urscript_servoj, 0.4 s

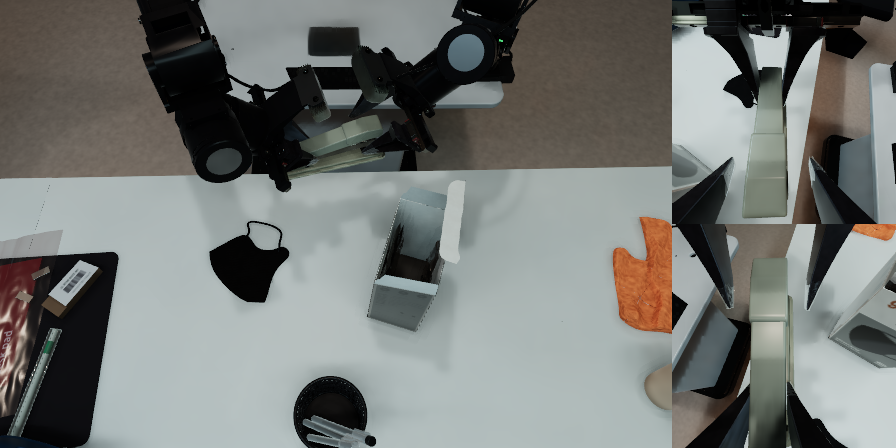R joints 23 112 100 -70 -43 -80, 323 -38 166, -20 67 -71, 96 27 -3, 25. L joints -28 85 68 -34 34 37, 299 41 182, 18 -74 -65, -97 -26 3, 65. Camera 729 -4 707, -47 0 -88, 1 100 0
servoj([0.4049, 1.9563, 1.7457, -1.2298, -0.7510, -1.3919]) # right
rq_move(182) # right
servoj([-0.4843, 1.4865, 1.1782, -0.5935, 0.5918, 0.6402]) # left
rq_move(67) # left

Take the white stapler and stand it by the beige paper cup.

rq_move(255) # right
servoj([-0.4826, 1.4944, 1.1709, -0.5784, 0.5806, 0.6385]) # left
rq_move(255) # left
